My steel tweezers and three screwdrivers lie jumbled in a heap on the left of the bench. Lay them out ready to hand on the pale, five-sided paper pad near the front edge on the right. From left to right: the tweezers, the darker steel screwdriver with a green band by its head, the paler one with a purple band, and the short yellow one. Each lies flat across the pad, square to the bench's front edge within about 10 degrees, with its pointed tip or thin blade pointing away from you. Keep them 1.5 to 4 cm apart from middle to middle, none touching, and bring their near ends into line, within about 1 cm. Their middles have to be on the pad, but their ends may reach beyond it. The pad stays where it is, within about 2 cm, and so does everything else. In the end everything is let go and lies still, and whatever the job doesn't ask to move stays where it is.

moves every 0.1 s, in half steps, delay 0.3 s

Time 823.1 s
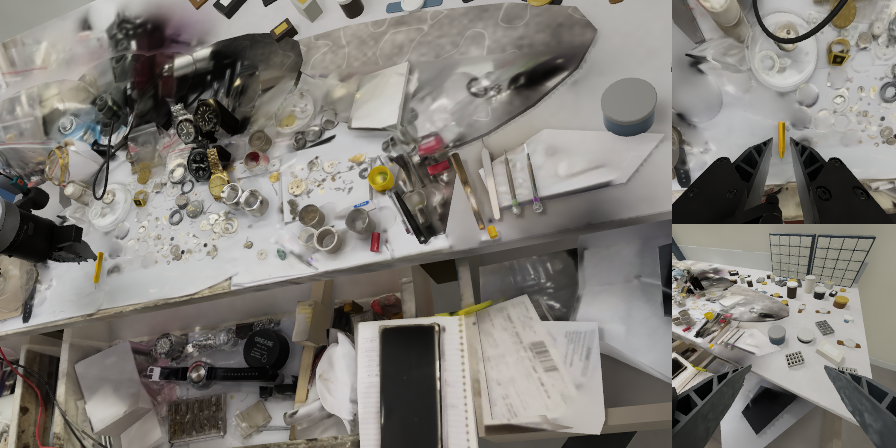C557 R544634320467561572591499542082e566551209 L320669335500600503600500499020e350565274

L500506498
L502504500
L502504500500500500480
L502502500500500498480
L502500498500500498492
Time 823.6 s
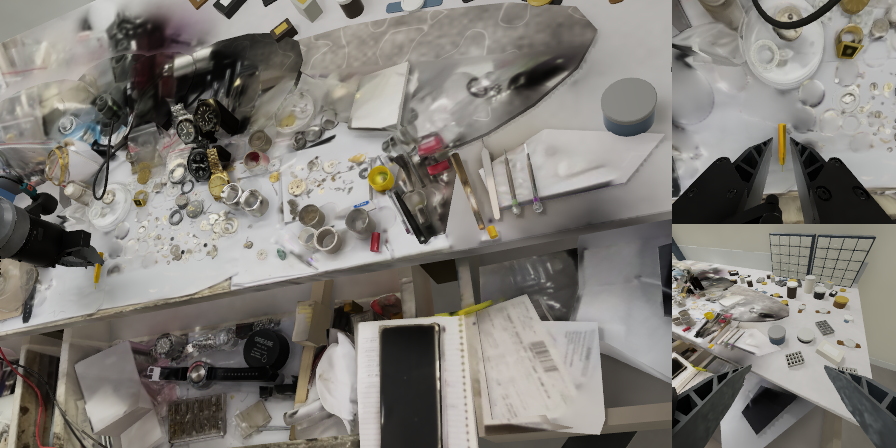C557 R544634320467561572591499542082e566551209 L319673335499600503600501499020e352569275

L498500498500500500492e503492505
L500496500500500500492e503486507
L496490497
L500480500
L498470502
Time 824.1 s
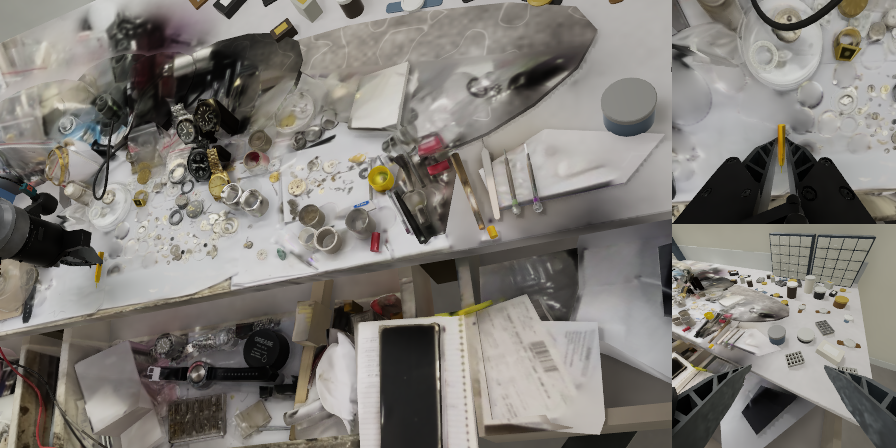C557 R544634320467561572591499542082e566551209 L320673335501600504600499500009e352568275

L496464499
L496462499
L496470499
L498476502
L496488499
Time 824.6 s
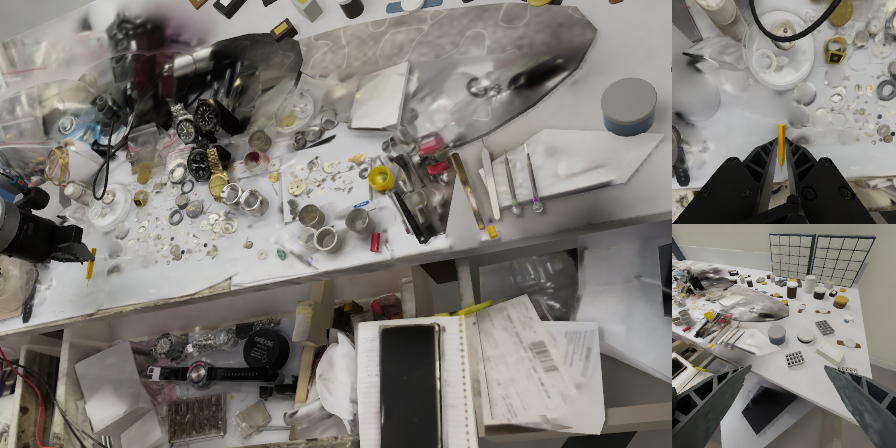C557 R544634320467561572591499542082e566551209 L320667335500600503600500499009e350562275

L496494499
L496498497
hold
hold
L496500499
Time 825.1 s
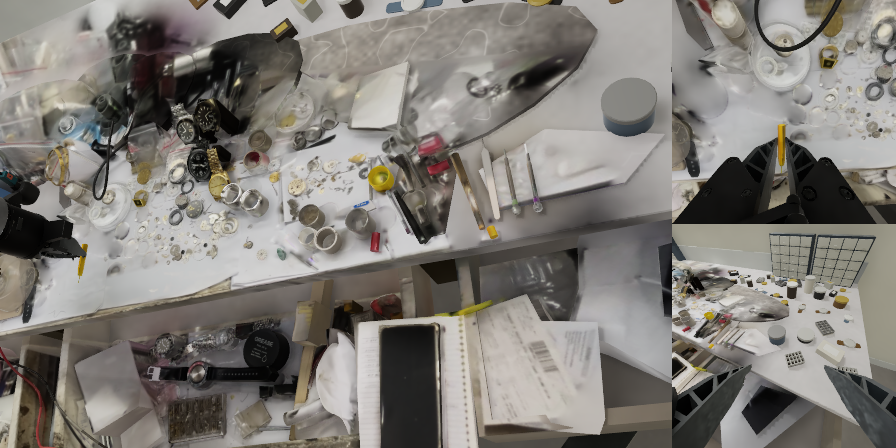C557 R544634320467561572591499542082e566551209 L320663335500600503600500499009e349559274

hold
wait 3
L512492500500508500492
L522484499500514500492
L550464504501528496492
L572452503501540496492
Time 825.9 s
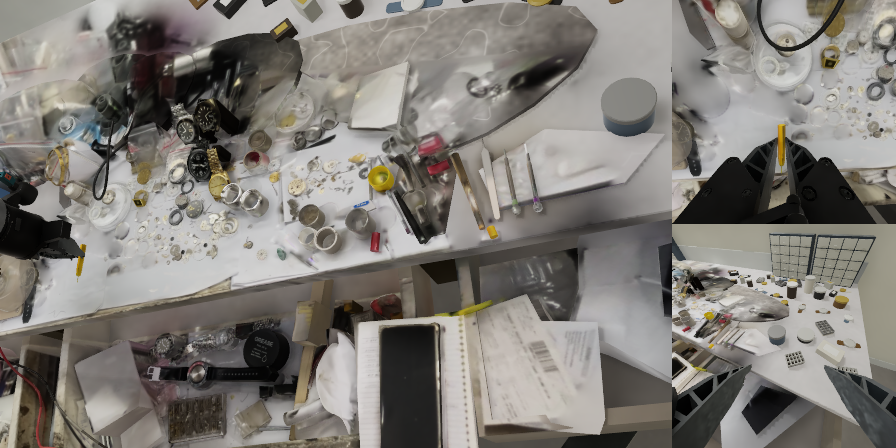C557 R544634320467561572591499542082e566551209 L321663334500600503600500497009e349557273

L596452506503548494492
L609460504503550492492
L613476503503550492492
L613486503503552494492
L613494501503552494492
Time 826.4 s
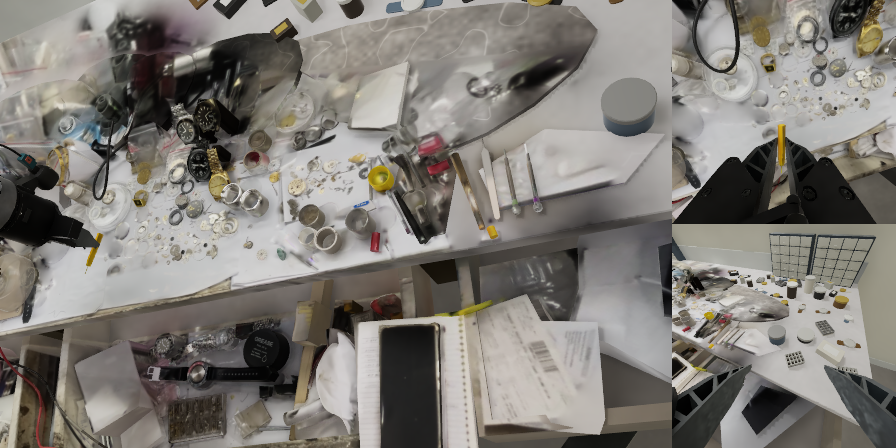C557 R544634320467561572591499542082e566551209 L336655334503600503594498467009e348547272

L613496501503552494492
L615496501505552493492
L617496503505552493492
L615496501505552495492
L615496503505552495492
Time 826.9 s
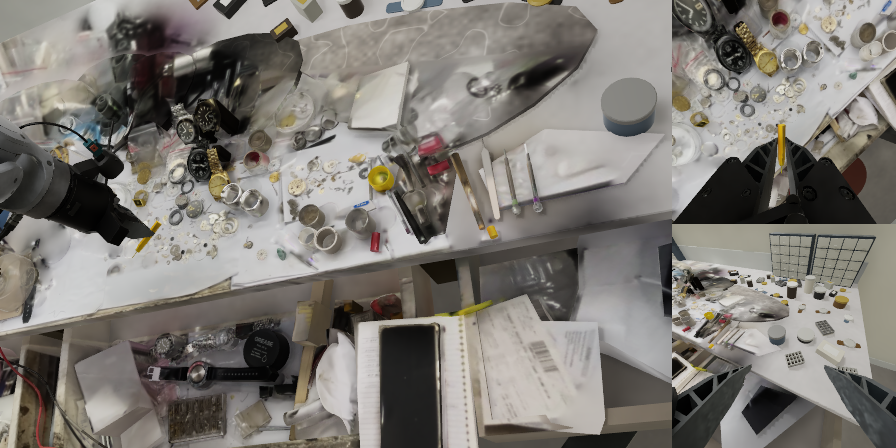C557 R544634320467561572591499542082e566551209 L364654334509600502569495428009e352539274

L617496501507552493492e529502523
L615498501507552493492e529506523
L618500496507552491492
L617498500507552493492
L615498499509550493492
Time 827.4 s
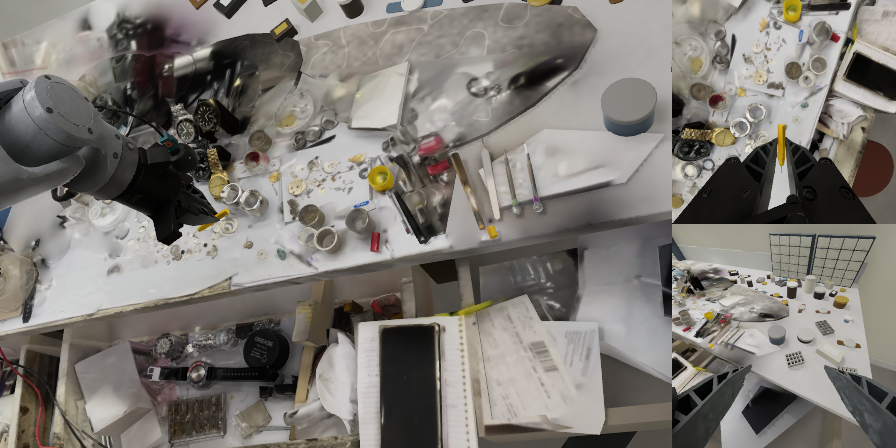C557 R544634320467561572591499542082e566551209 L392653335515599502529498404009e361537280

L615500499509550493492
L615500499509550493492
L615500499511552494492
L615498499511552494492e551518522
L615500499511550494492e554522520
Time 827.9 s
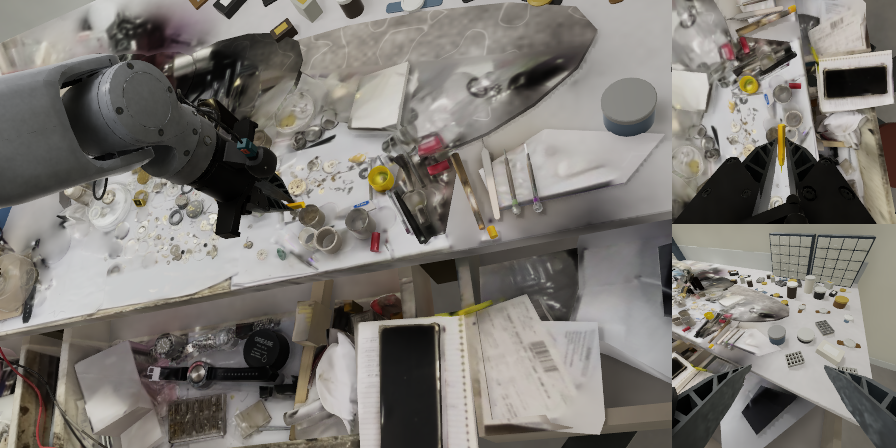C557 R544634320467561572591499542082e566551209 L423653335522598501479506402009e374539287

L617500500511548492492
L616500497513550492492
L615498499513550492492
L615498499513550492492
L615502499515548492492
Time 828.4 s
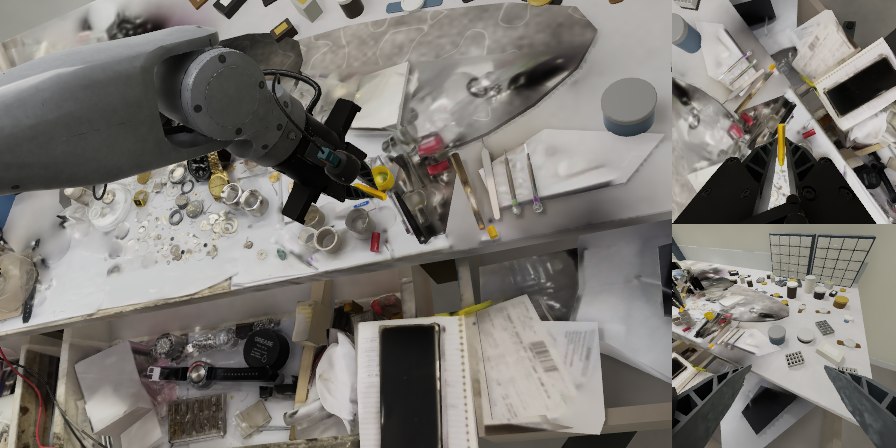C557 R544634320467561572591499542082e566551209 L448653335527596500442516420009e388542292

L615506499515548492492
L614520497515548492492e573550499
L611530499515548492492e574564493
L596544492513544492492
L581552496513540492492
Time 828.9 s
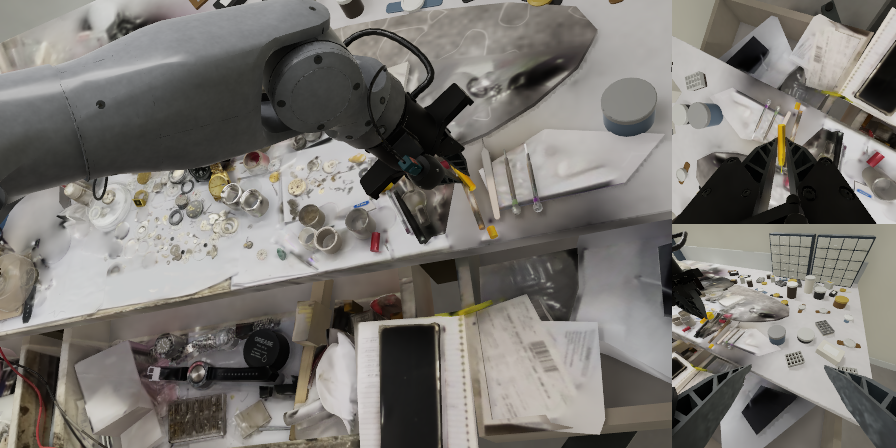C557 R544634320467561572591499542082e566551209 L475654335532595500415529457009e406548293

L553552496509528495492
L537548497507518497492
L520538499504510499492
L509532497e505542491
L502520498e495532495
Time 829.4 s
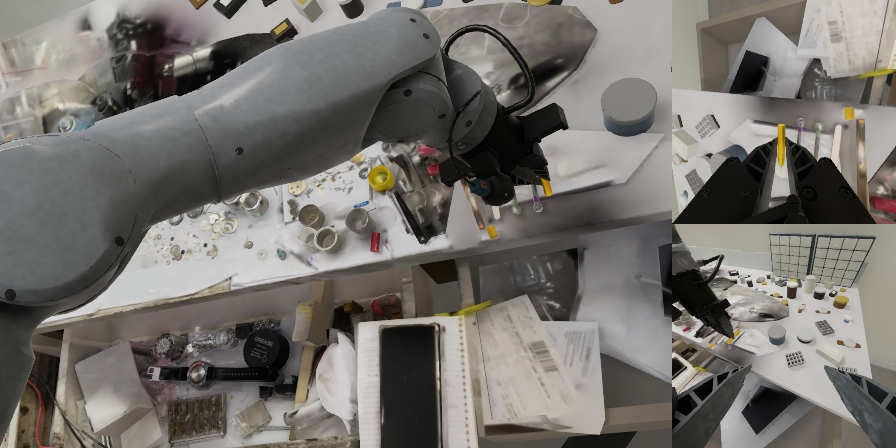C557 R544634320467561572591499542082e566551209 L495666335537593499407537493009e422564290

L505510497
L502504500
hold
hold
hold
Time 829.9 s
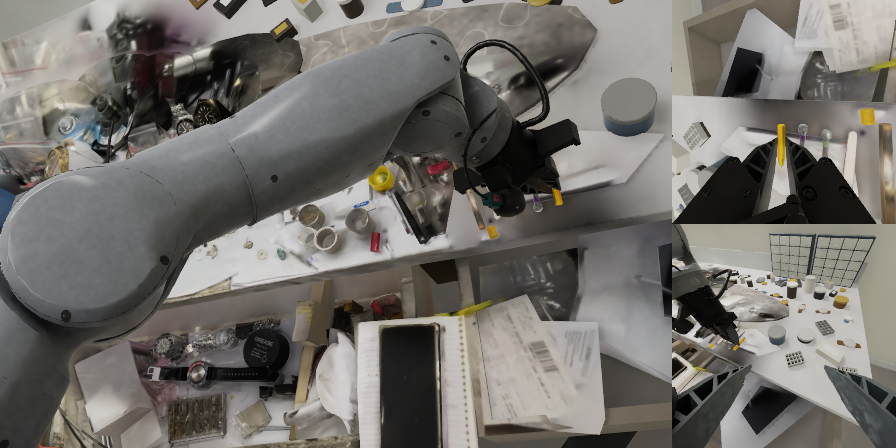C557 R544634320467561572591499542082e566551209 L496671335537593499407537495009e424571288

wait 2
L502502498
L502504498
L502502500500500498514
L500500500500500500508
L498480500500500500505
L498462502
L484422528e463458521
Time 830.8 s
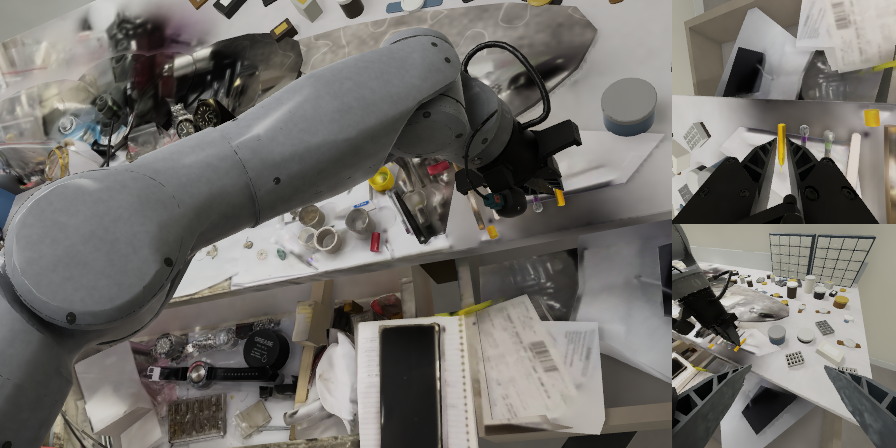C557 R544634320467561572591499542082e566551209 L496671334538593499407538495014e423571288

L468394550e456450522
L464402567500498498540
L461432569502498498540
L475470543502498500540
L489490519502498500520
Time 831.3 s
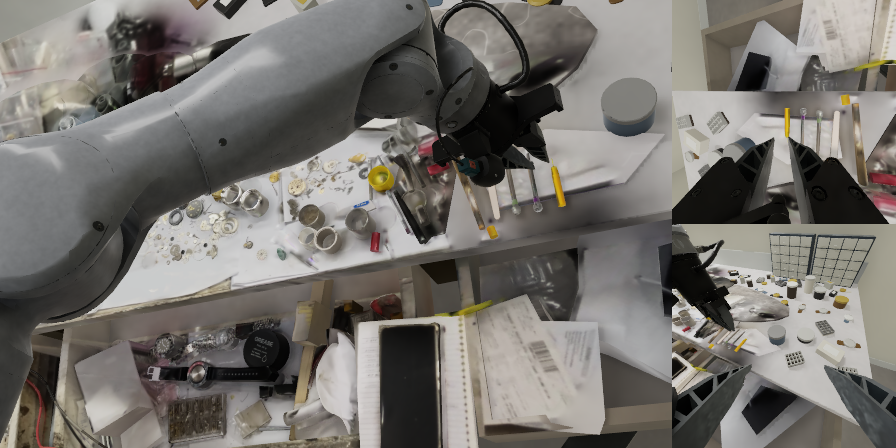C557 R544634320467561572591499542082e566551209 L493656339537593498407537495023e418564291

L500498500500500500508
hold
hold
hold
hold
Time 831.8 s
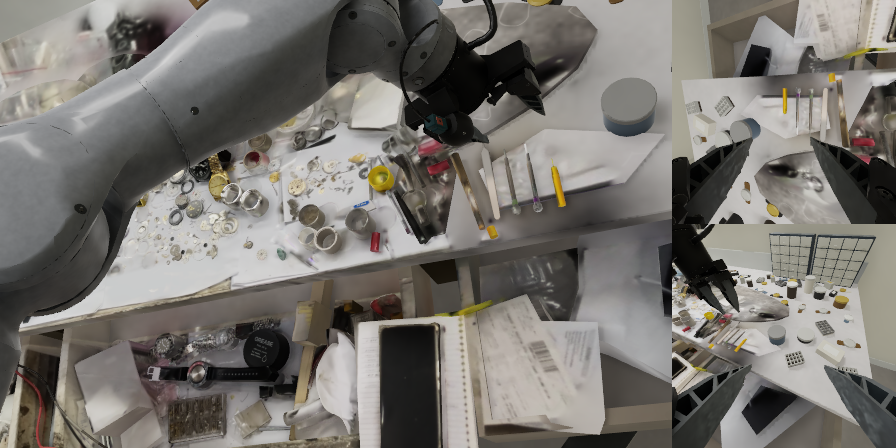C557 R544634320467561572591499542082e566551209 L489650346538593498407537495069e417562292

hold
hold
hold
hold
hold
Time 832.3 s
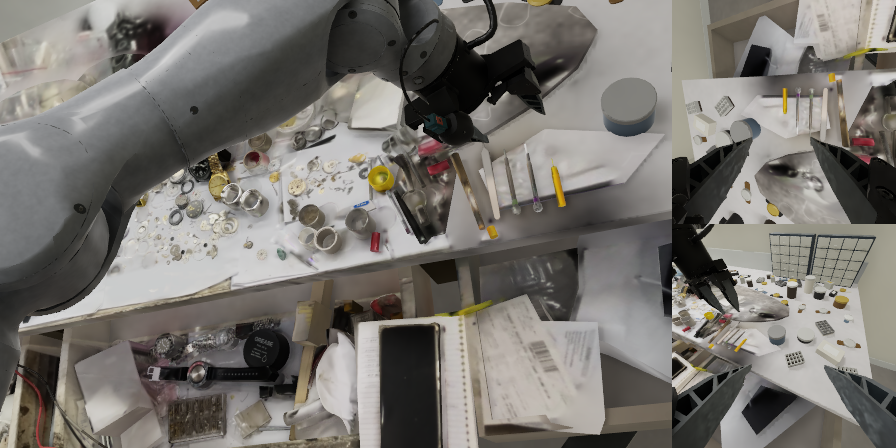C557 R544634320467561572591499542082e566551209 L489650346538593498407537495069e417562292

hold
hold
hold
hold
hold
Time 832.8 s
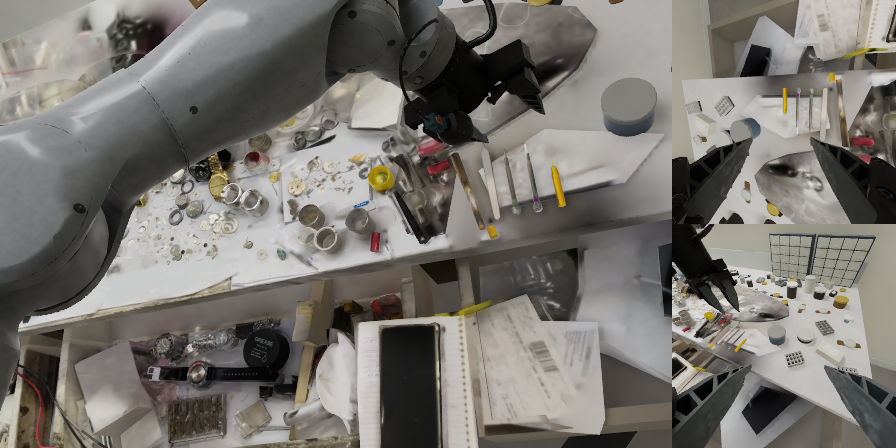C557 R544634320467561572591499542082e566551209 L489650346538593499407537495069e417562292

done
